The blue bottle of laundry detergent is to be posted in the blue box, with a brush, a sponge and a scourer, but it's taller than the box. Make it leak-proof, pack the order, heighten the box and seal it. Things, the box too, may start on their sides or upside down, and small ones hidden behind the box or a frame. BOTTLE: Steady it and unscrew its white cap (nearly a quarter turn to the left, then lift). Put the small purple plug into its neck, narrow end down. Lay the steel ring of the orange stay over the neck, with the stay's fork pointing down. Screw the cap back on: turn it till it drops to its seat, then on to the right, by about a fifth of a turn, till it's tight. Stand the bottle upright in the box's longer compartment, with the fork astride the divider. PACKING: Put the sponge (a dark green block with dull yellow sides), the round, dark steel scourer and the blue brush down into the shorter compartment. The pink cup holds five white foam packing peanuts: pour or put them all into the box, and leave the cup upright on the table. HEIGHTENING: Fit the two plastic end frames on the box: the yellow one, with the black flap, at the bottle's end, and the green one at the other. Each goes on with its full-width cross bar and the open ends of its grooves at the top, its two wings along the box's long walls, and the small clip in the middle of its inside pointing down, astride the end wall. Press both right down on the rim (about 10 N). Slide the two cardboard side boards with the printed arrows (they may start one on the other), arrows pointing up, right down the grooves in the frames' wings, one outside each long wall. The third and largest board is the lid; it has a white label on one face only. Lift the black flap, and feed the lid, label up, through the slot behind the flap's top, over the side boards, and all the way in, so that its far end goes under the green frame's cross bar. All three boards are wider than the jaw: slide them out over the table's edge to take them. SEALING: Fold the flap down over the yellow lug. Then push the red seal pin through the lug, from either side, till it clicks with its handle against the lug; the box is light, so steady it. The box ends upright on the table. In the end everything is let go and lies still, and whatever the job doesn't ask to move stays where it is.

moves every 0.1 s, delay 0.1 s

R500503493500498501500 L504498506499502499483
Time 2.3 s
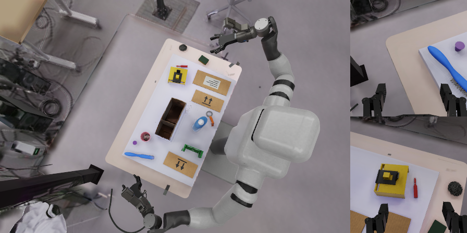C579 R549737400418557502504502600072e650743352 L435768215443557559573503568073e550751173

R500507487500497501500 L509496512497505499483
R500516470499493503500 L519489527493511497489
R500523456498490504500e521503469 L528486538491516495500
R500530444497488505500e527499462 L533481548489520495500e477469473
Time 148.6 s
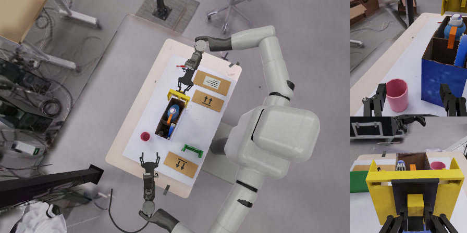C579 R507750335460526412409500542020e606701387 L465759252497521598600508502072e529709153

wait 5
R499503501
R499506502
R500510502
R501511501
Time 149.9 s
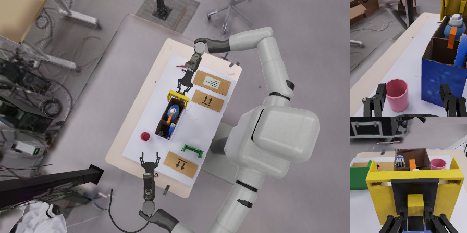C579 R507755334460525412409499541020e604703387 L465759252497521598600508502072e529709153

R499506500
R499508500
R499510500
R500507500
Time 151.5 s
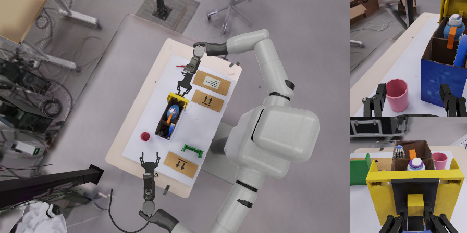C579 R506762334460525412409499541020e601706386 L465759252497521598600508502072e529709153

R501505501
R500505501
R501503501
R501503501
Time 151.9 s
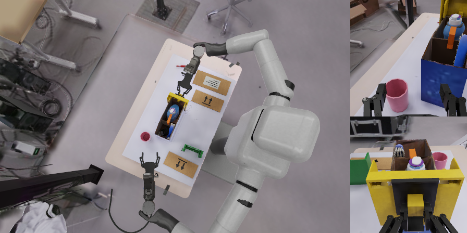C579 R506762334460525412409499541020e601706386 L465759252497521598600508502072e529709153

R501503501
R501503501
R501503501
R501503501
R501503501
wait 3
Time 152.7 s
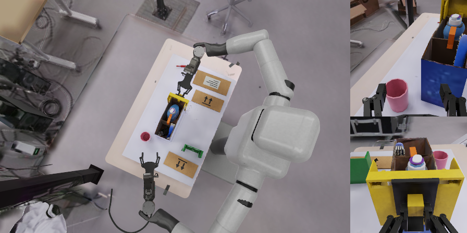C579 R507763334460526412409500542020e601706386 L465759252497521598600508502072e529709153

hold
hold
R499501501
R499503500
R500504500
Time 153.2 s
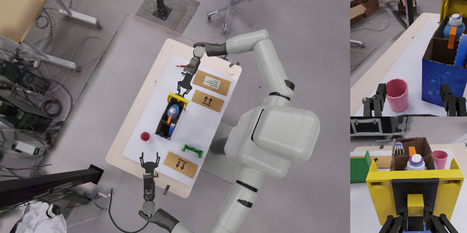C579 R507764334460526412409499542020e601706386 L465759252497521598600508502072e529709153

R500504499
R500503499500500499490
R500503499499499498490
R501504499498498498490
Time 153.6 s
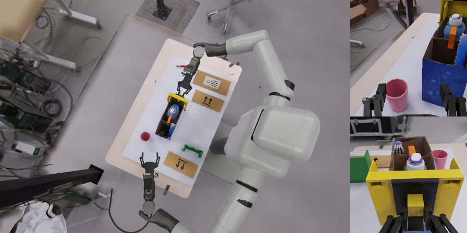C579 R506764334460525412409500541020e600707385 L465759252497521598600508502072e529709153

R501504499
R501505498
R501505498500500501490
R502506498
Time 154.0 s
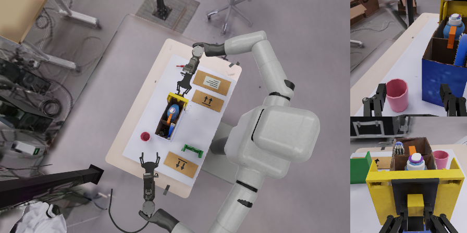C579 R506764335461524411408500540020e599707385 L465759252497521598600508502072e529709153

R503506500
R503506501501500497490
R504506501501500494490
R504506501501500496490
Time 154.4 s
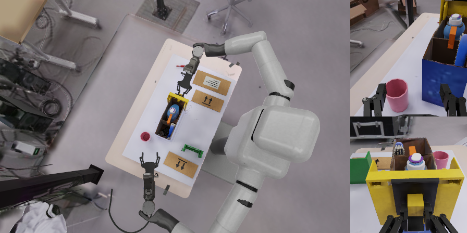C579 R506764335461524411409502541020e599708385 L465759252497521598600508502072e529709153

R505506500
R504507500
R504508500
R504508500
R500500500500500500490
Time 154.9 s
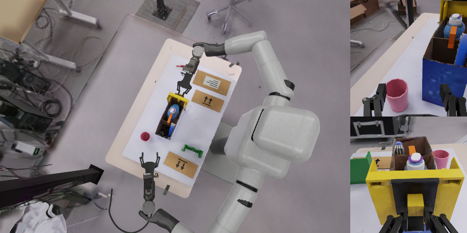C579 R506764335461524411409502541020e599707385 L465759252497521598600508502072e529709153

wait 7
R500501500500500500516
R500501500500500500516
R500500500500500500514
R500498498
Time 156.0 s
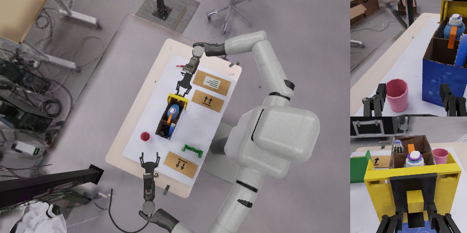C579 R507765335461525411409503541035e599707385 L465759252497521598600508502072e529709153

R500498498
R500498498
R500498498
R500498498
R500498498
R500498499
hold
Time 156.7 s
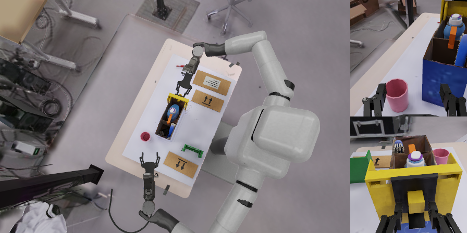C579 R507765335461525411409502541035e599707385 L465759252497521598600508502072e529709153

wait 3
R502498506
R505496513
R509494523
R511492529
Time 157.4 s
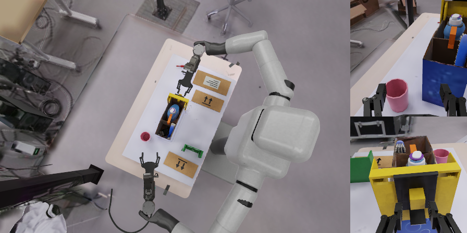C579 R509763339462524411408503540035e601706385 L465759252497521598600508502072e529709153

R508491520503499501500
R504490509504497502500
R504481491508492504500
R504475481513488506500
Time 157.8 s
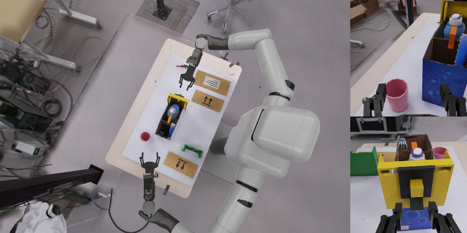C579 R512759343466530411406498535035e603703386 L465759252497521598600508502072e529709153

R502466470516484509500
R502464466518482510500
R502470461518481510500
R501479458517480509500
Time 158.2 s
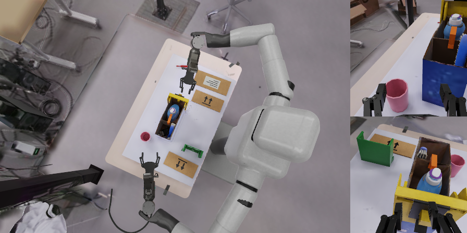C579 R513747331482549415402480509035e600695387 L465759252497521598600508502072e529709153

R502493452517479508500
R502501449517479508500
R502510442517478508500
R501516438518476508500
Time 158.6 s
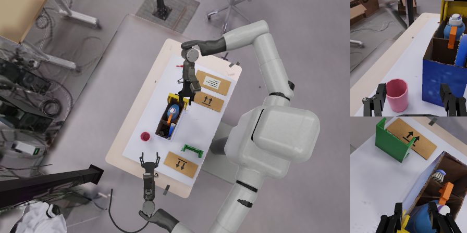C579 R514747310499568427408471474035e587688382 L465759252497521598600508502072e529709153

R503520435519475508500
R503521436520475508500
R506526441520475508500
R508531445520475509500e447492449
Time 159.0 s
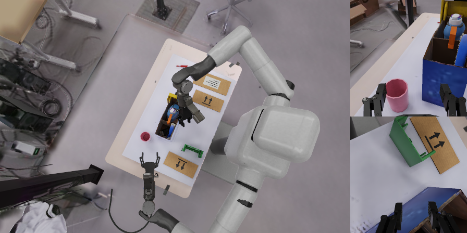C579 R515756285512587451428474436035e566684368 L465759252497521598600508502072e529709153

R511535453519477508500
R513537458518478507500
R510532469516482506500
R508526476513486505500
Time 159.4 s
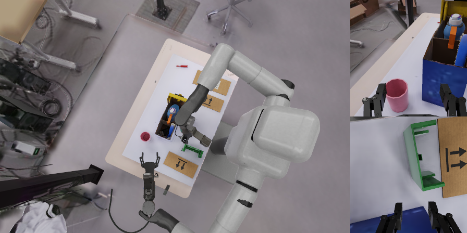C579 R520770268513597479454487412035e550682349 L465759252497521598600508502072e529709153

R504517486508492504500
R503511491505495502500
R500506497503498501500
R500503499
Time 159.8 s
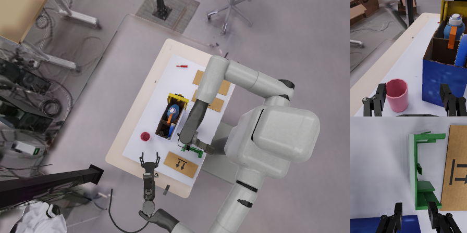C579 R521775263510599488463493407035e545682339 L465759252497521598600508502072e529709153

R499501501
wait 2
R499507500500500500491
R500512500500500500491
R501517499500501500494
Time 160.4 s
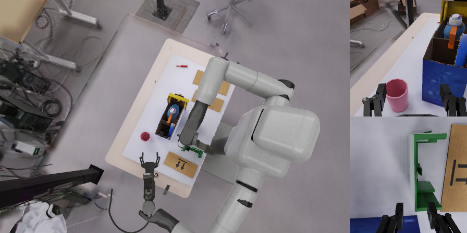C579 R521777263510599488463493407028e545683338 L465759252497521598600508502072e529709153

R501518498
R502517498
R502515498
R501514498
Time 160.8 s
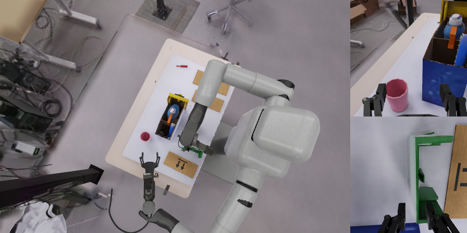C579 R521784263510599488462493408027e544686337 L465759252497521598600508502072e529709153

R501513499
R501511499e500515501
R501509499e500515501
R501505498
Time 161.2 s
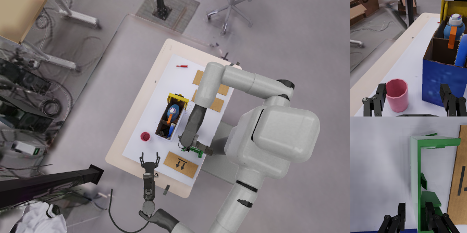C579 R522788262510599489462493408027e544690337 L465759252497521598600508502072e529709153

hold
hold
hold
hold
R500500500500500500474
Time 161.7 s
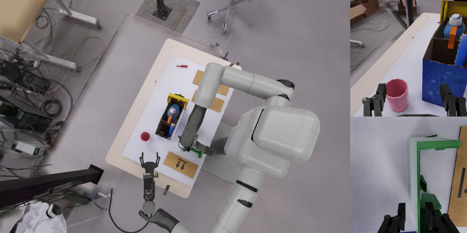C579 R522788262510599488462493408027e544691337 L465759252497521598600508502072e529709153

R500500500500500500474
R500500500500500500486
hold
hold
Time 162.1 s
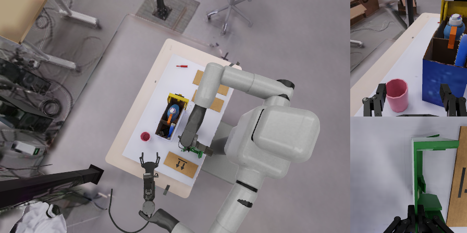C579 R522788262510599488462493408003e544691337 L465759252497521598600508502072e529709153

hold
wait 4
R500492500 L500500500500501500466
R500484500 L500500500500501500466
R499470502499500499498 L499499500500500500477
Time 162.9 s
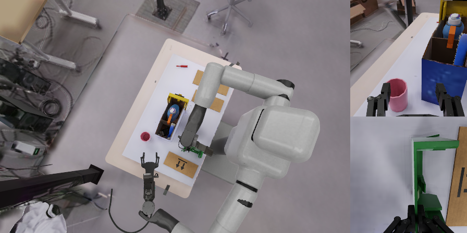C579 R522786262510599488462493408003e544690338 L465759252497521598600508501043e528709153

R499461504497501499498 L500499501500500500494
R497465510493504499498
R497473516489506497498
R496471527482510494498
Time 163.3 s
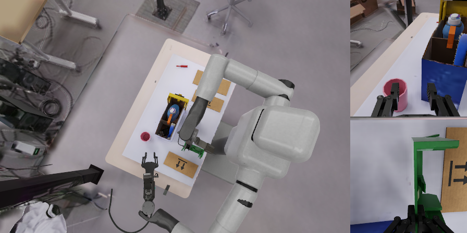C579 R521773266513597478457486411003e550686349 L465759252498521598600508501038e528709153

R495465533476512492498
R493463539473515491498 L505496504501502502500
R493463539472516491498e549510550 L510492508503504504500
R493467538472516493498e548513541 L524484518507508507500
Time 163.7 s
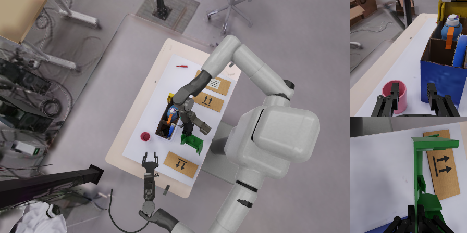C579 R520757280517579441438462431003e566690369 L467757254499519598599511499038e528709153

R491471538472516494498 L536478527509512510500
R493477534472517494498 L546474534511516512500
R492482533472518495498 L549470536512517514500
R494488530472518496498 L548470536512516513500
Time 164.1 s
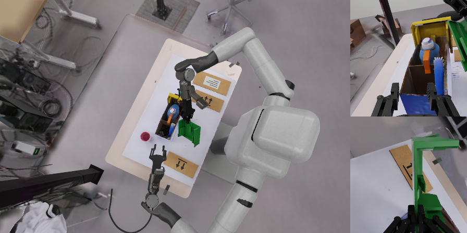C579 R517747294504548412422446467003e584697381 L484748266518507598594530481038e527711154

R494492529472518497498 L544471534512515512500
R495494527473517497498 L536476527510513510500
R495495526475517497498 L528480521508510508500
R496497521480514498498e523523500 L518487514505506506500e499514507
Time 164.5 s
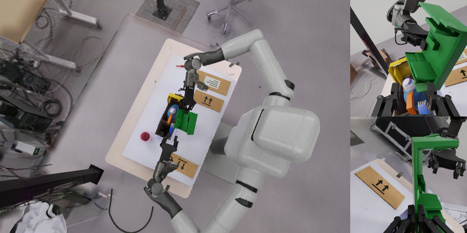C579 R514743305482511402417445509003e596706384 L499738277535498594584546470038e525716157

R497498517483511498498e519521499 L512491510504504503500e500512505
R497496511488508499498 L506497504502502501500
R498499508493505500498 L503500501
R499498504497502501498
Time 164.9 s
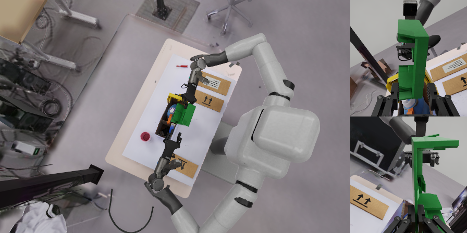C579 R513742310471494405419449528003e602712384 L501736279538496592581550469038e525719159

hold
R499498500
R499498500
R500498500
R500498500
R500498500
R500498500
R500498500
R500498500
R500498500
R500498500
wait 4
L503500506
L506501511501499500500
